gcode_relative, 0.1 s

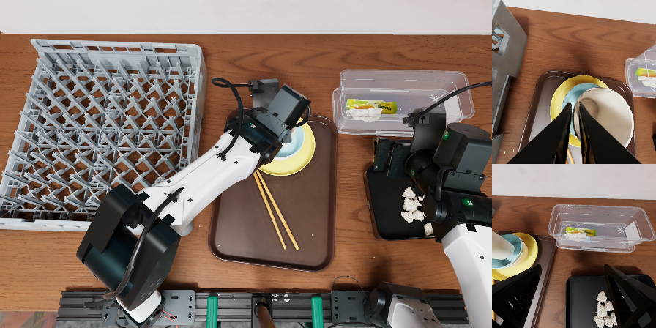R 330 -279 182, 75 2 -66, 3 -100 0, 90. L 403 -11 134, 62 -7 -78, 2 -99 10, 9. Camera 63 34 791, 34 1 -94, 0 -100 -1

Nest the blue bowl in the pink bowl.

T1 G91 G1 X0.0 Y0.0 Z0.0 A0.0 B0.0 C0.0 S90.1
T2 G91 G1 X-0.1 Y0.2 Z-2.1 A0.1 B0.1 C0.0 S0.0
